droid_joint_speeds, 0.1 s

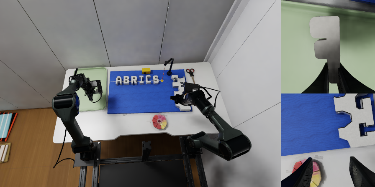R joints 16 65 -42 -4 51 29, 234 -252 188, 37 9 -93, -16 -98 -15, 50. L joints 5 110 -69 -9 45 89, 384 312 81, 15 -10 -98, -97 -20 -13, 9. Camera -169 14 1057, 47 -3 -88, -6 -100 0

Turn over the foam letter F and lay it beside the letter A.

[0.24, 0.29, -0.38, 0.27, 0.24, 0.56, 0.50, -0.38, -0.44, 0.56, 0.33, -0.50, -0.55, 1.00]
